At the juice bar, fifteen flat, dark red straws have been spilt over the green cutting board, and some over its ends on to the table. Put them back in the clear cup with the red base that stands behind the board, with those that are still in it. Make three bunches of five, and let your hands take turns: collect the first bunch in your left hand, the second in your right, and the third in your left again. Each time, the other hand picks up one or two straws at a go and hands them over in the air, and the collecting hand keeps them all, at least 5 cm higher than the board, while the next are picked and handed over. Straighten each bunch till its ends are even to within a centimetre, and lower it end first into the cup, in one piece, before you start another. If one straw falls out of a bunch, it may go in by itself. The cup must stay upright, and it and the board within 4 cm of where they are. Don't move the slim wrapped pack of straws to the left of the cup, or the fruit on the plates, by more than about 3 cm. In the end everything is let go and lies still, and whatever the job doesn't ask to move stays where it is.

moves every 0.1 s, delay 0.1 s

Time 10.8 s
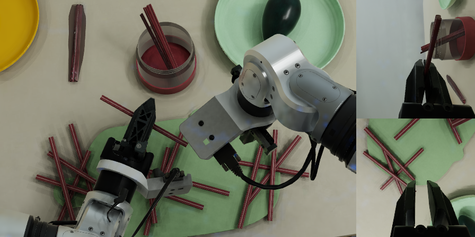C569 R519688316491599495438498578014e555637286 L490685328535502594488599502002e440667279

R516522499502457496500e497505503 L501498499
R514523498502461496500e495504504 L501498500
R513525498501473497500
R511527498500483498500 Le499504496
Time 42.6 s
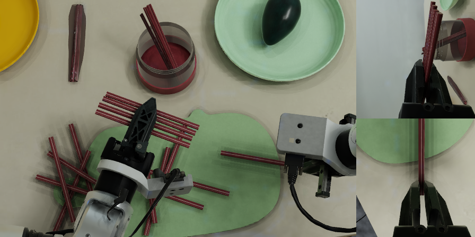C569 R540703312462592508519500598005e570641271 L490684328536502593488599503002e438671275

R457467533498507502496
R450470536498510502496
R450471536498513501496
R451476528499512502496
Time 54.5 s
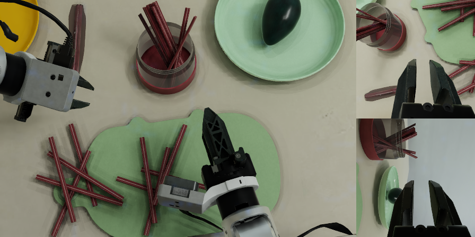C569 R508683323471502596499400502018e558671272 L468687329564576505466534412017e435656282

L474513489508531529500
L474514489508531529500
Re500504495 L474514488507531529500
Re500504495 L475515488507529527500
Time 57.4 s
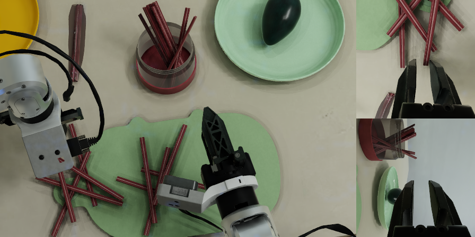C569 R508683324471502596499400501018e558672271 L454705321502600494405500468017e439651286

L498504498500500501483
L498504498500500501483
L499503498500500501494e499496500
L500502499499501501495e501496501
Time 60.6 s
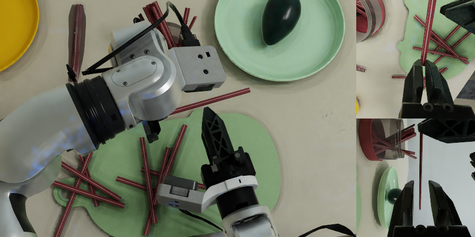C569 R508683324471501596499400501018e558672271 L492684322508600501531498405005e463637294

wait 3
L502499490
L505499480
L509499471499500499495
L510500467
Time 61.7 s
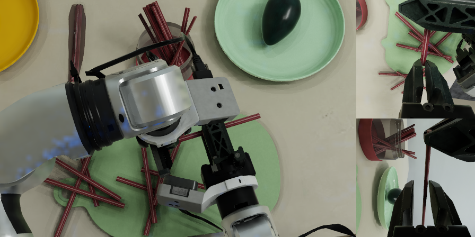C569 R508683324471501596499400501018e558672271 L495683311505600503531501405005e462631293

L501501495
L500501496
L500500498
L501500497
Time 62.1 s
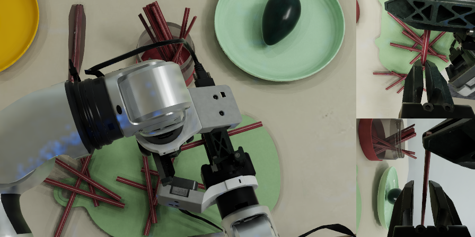C569 R508683324471501596499400501018e558672271 L496683309505600502532500405005e463630293

L501500498
hold
hold
hold
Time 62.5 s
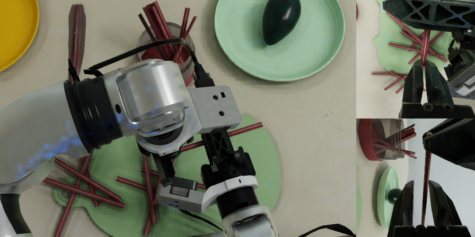C569 R508683324471501596499400501018e558672271 L496683309506600501532499405005e462630293

R500500500500500500489 L500501500
R500501500500500500489 L501501499
R500500500500500500488 L500501499500500500514
R500500500501500500494 L501500499499501500509e500491498
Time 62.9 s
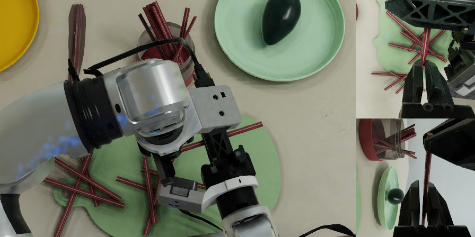C569 R508683323471501596499400501004e558672271 L496683309506600501532499405006e462630293

L500498499499501500505e500487496
L499497499
L492492496
L487484494
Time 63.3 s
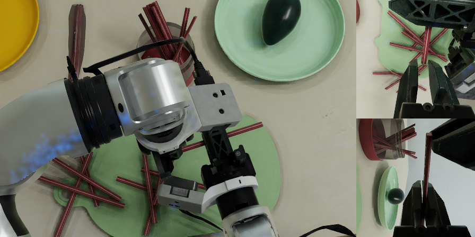C569 R508683323471501596499400501002e558672271 L496682309506600501533499405014e461627291

L469487494500504499500e468481490
L456494493499508498500e454483485
L444510495499518495500
L442521496500528493500
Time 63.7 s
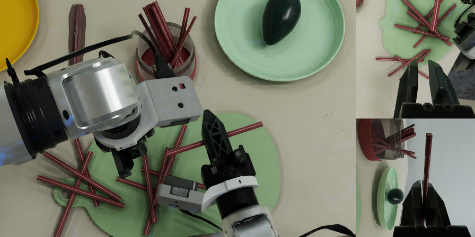C569 R508683324471501596499400501002e558673271 L483678308511599501531497405014e449622287

L444529497501536491500
Re500504495 L448532496501540490500
Re500504495 L453534497501538491500
L457533498501534492500
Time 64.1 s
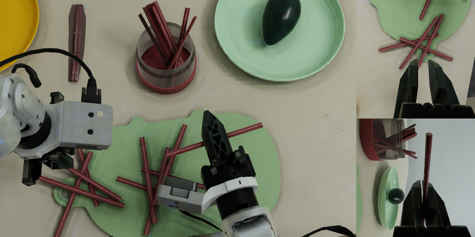C569 R508684323471501596499400501002e558673271 L462687307524597496497496400014e429627276

L468531501502523495500
L478529501501514497500
L490517501501507499500
L497507501501503499500
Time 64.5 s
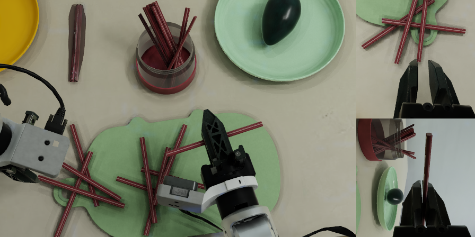C569 R508683324471501596499400500002e559673270 L451698306528595489472497404014e425634273

hold
hold
hold
hold
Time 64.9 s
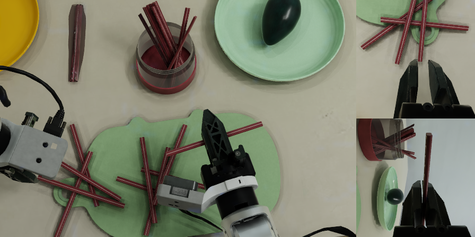C569 R508683324471501596499400501002e559673270 L451699307529595489470498405014e425635273

L501507499500500500505
L502512500500501500505
L503516500
L503516501
L502513500
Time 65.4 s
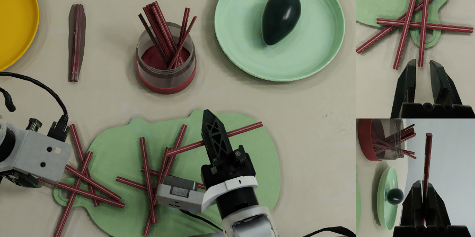C569 R508683323471501596499400501002e559673270 L452704306529595489470498405018e426637274

L502510500
L501505500
L501502500
L501501500500500500481
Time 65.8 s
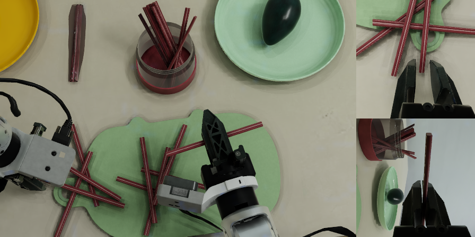C569 R508683323471501596499400501002e559673270 L452707306528595489470498405018e426638275

L501501500500500500481
L501501500500500500493
L501501499500500500495
L500493499500500500495
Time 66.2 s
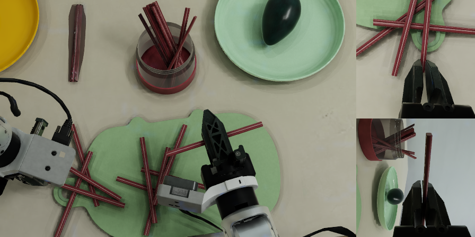C569 R508683323471501596499400501002e559673270 L452707307529595490470499405005e426638275

L500486499500500500495
L512474504500500501495
L525467509500499502495
L539466515501491510495
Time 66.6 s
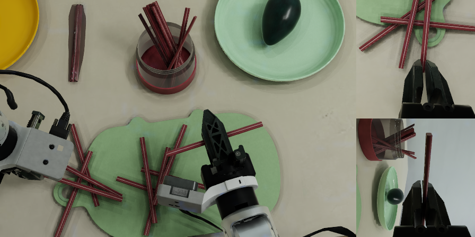C569 R508683323471501596499400501002e559673270 L453701309526596492471500404005e428635276

L545470517501484518495
L546475516502478525495
L540478515503473527495
L539480516502470509495e548499520
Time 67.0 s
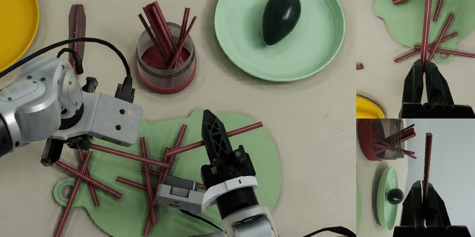C569 R508683323471501596499400501002e559673270 L470691315504600496485496401005e441629286

L539479520503467489495e523508510
L540479519504470478495
L545479515504476477495
L540483508503484483495
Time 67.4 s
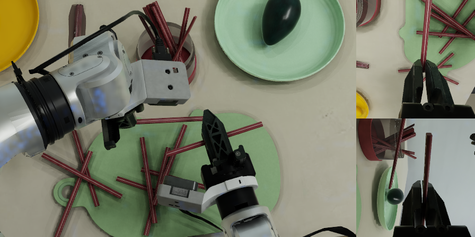C569 R508683323471501596499400501002e559673270 L484686321512599501520499402005e453630291

L536486502502490489495
L522490500501496495495
L510494500500498497495
L502495502
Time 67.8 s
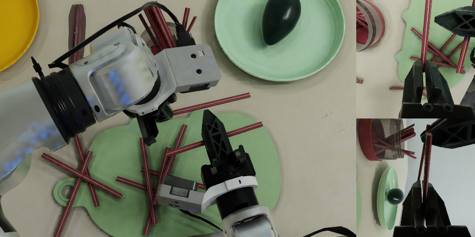C569 R508683323471501596499400501002e559673270 L494683321523597504530497405005e457632293

L503495502
L502496502
L502496502
L502496501
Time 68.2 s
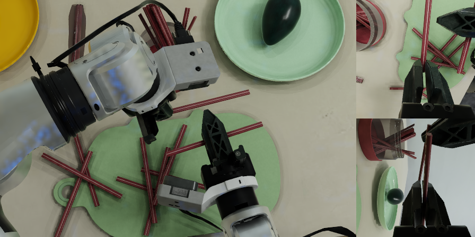C569 R508683323471501596499400501002e559673270 L495683322524597504531497405005e457632293

L501497501
hold
hold
hold
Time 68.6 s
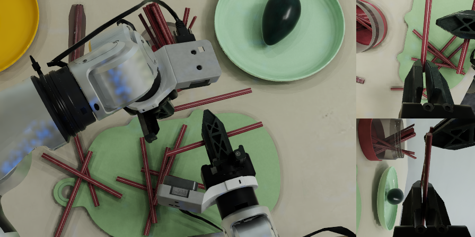C569 R508683323471501596499400501002e559673270 L495682322524597505531498405005e457632293

R500500500500500500518 L499501498500500502495
R500500500500500500518 L498501496499499503495
R500500500500500500512 L499502488499499503495
L503502482
L506502476
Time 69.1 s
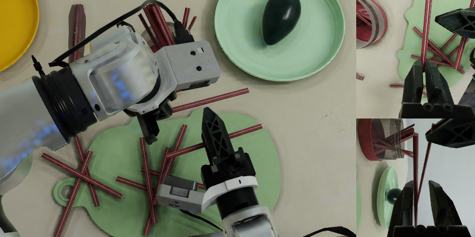C569 R508683323471501596499400501018e559673270 L495682321522597506533498406005e457632293

L506501475
L506501477e498502500
L505500480e499499500
L503501486
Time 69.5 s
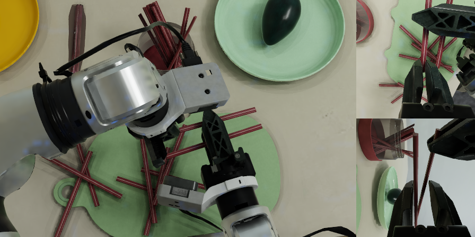C569 R508683323471501596499400501018e559673270 L497682314522597506533499406005e456634293

L501503491
L501502495
L500502496
L500503496
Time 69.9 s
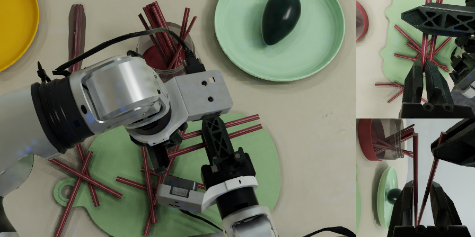C569 R508683323471501596499400501018e559673270 L497682312522597506533498406005e456633293

L500503496
L500502498
hold
hold
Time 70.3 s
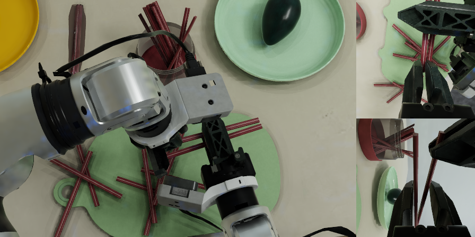C569 R508683323471501596499400501018e559673270 L497682312521598505532498405005e456634293

hold
R500500500499500500492 L500501499
R500500500499500500492 L500501498
L500501498500500500514
L501499499500500500508e499491498
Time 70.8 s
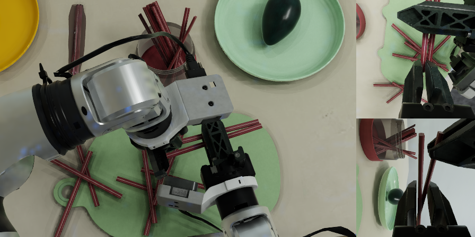C569 R508683323471502596499400501012e559673270 L497683311521598505532498405006e456634293

L500497499500500500505e498486497
L499496500
R500500500500500500489 L492491498
R500500500500500500489 L486483497
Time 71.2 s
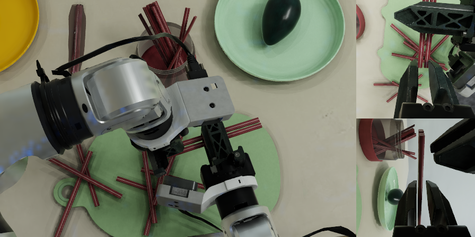C569 R507683323471501596500400501007e559673270 L497681311521598505531498405014e455630292

L467487499500504500500
L454494500499509499500e458484481
L444509507502522499500e451491476
L444520506501534500500
